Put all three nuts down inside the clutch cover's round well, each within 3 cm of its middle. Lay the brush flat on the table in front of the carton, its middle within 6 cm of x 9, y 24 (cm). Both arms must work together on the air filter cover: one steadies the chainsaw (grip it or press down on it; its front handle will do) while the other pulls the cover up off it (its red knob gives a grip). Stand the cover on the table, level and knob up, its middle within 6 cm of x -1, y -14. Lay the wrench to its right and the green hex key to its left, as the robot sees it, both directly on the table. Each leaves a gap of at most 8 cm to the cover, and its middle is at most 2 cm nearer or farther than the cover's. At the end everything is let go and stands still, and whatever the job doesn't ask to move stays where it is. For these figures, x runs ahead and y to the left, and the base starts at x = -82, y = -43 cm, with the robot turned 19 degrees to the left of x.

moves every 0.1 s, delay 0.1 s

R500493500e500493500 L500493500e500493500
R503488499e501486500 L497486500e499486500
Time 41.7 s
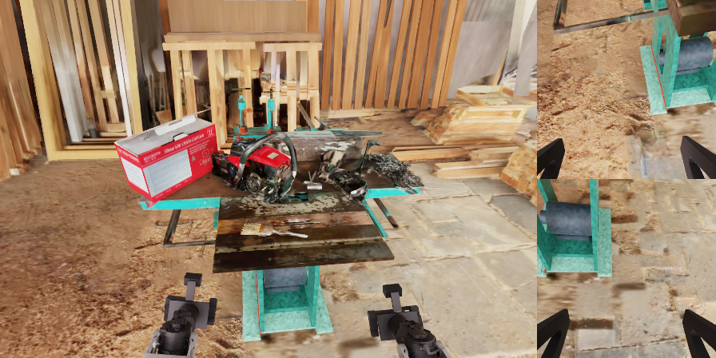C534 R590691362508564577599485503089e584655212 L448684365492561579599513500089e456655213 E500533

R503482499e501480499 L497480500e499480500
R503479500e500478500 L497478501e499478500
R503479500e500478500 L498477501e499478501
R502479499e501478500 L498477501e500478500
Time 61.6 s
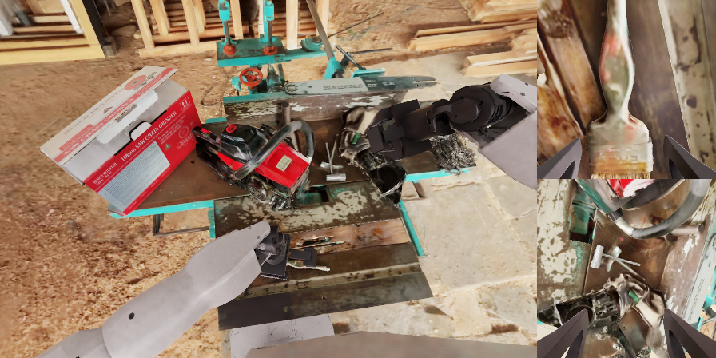C562 R558624341466587536470453583059e659593253 L505695289517598497484500401063e413638220 E492561

L502506497
L503507494
L500505499
L499505501
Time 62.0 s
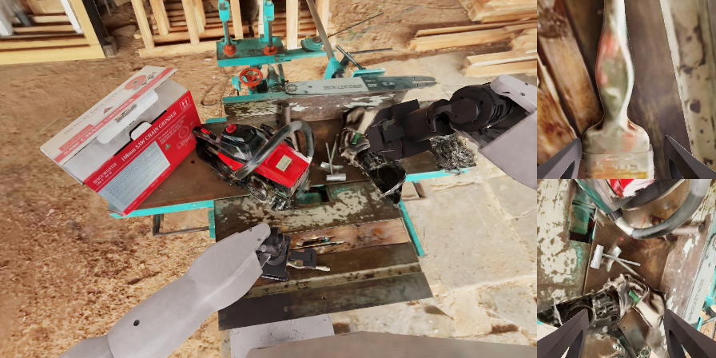C562 R558624341466587536470453583059e659593253 L506698288517598497484500401063e416640216 E492561

L499504501e508504491
L500504501e510505490
L502505498
L502506496
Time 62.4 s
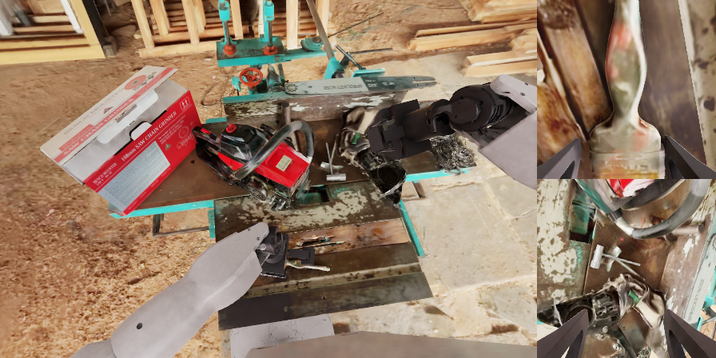C562 R558624341466587536470453583059e659593253 L505699289517598498485501401063e418641215 E492561

L500500500
hold
hold
hold
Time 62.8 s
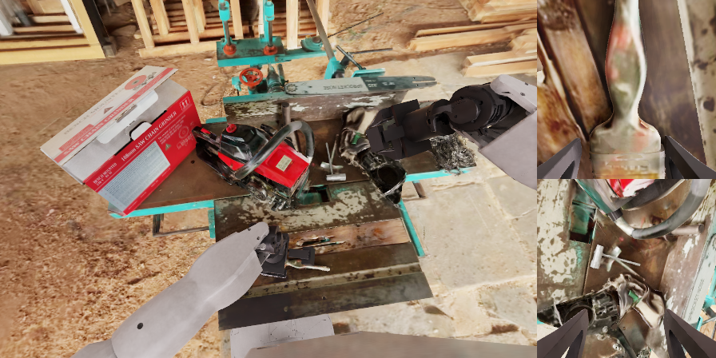C562 R558624341466587536470453583059e659593253 L505699290517598498485501401063e418641215 E492561

hold
L501500498500500500460
L502500496500500500460
L501500496500500500460
L500500497500500500460
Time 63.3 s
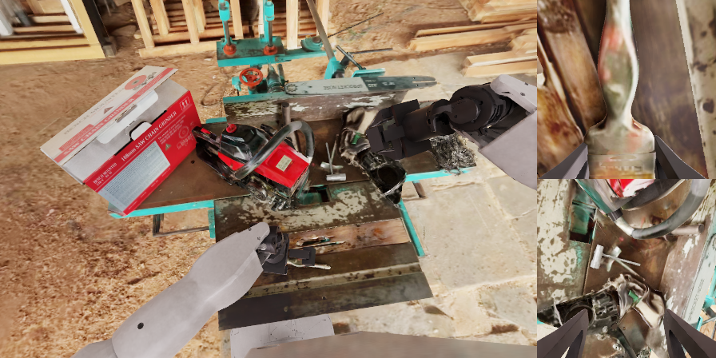C562 R558624341466587536470453583059e659593253 L505699289518598498484501401046e418641215 E492561

L500500497500500500460
L499500498500500500460
L499488497
L499477496
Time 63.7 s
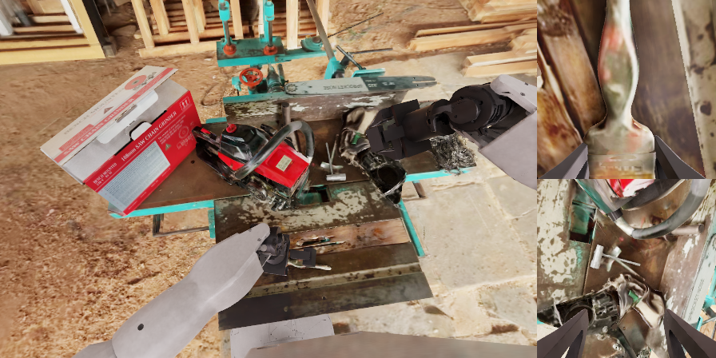C562 R558624341466587536470453583059e659593253 L506698289518598498485500401046e418641215 E492561

L496466501e494496503
L491463508e492494506
L477473523
L465484532
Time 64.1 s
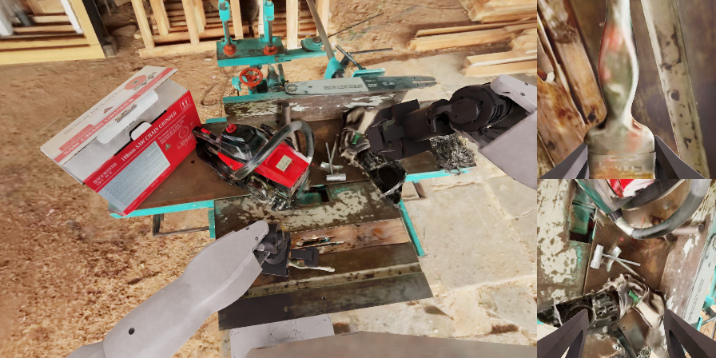C562 R558624341466587536470453583059e659593253 L505686288519598496483499401046e415639216 E492561

L451492543
L445495548
L444495548501500502490e475479523
L444495548e475477525
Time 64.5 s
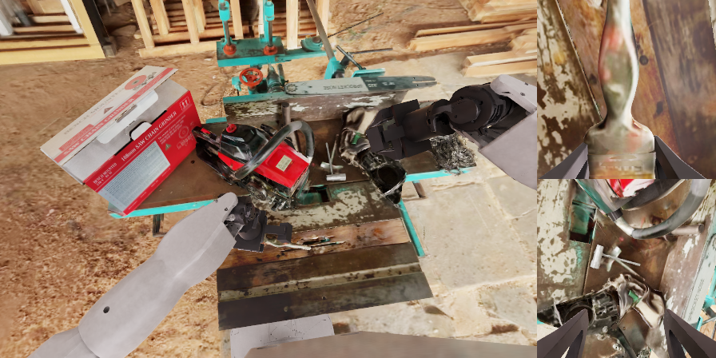C562 R558624341466587536470453583059e659593253 L486686304519598496484499401046e408634222 E492561

L442494550
L441494552502500501490
L444497549
L445498546
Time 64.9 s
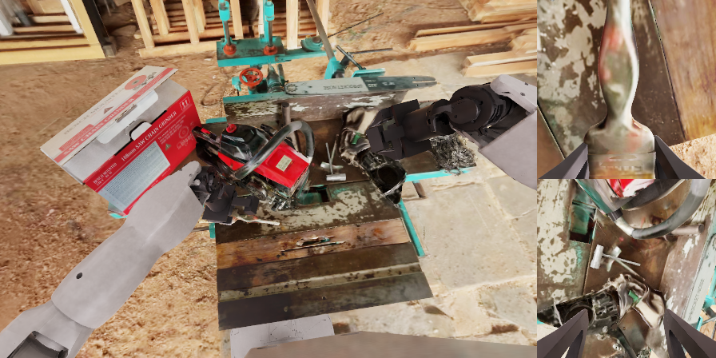C562 R558624341466587536470453583059e659593253 L465686323518598496482499402046e402628230 E492561

L444499546e488480526
L444499546501500501490e489479528
L448499543
L456499538
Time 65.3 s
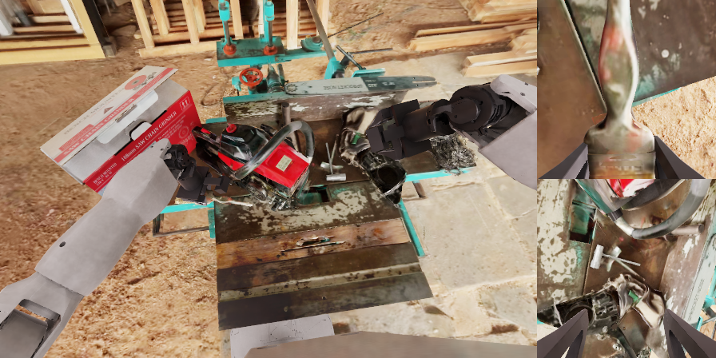C562 R558624341466587536470453583059e659593253 L444689339517598496482499402046e400623239 E492561

L474510525
L489518517
L501523508
L504521505
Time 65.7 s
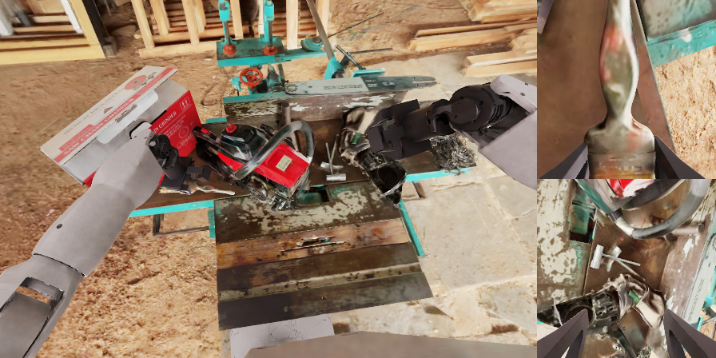C562 R558624341466587536470453583059e659593253 L436696346517598496483499401046e401622244 E492561

L502512504
L500505504
L499501503
L499500503
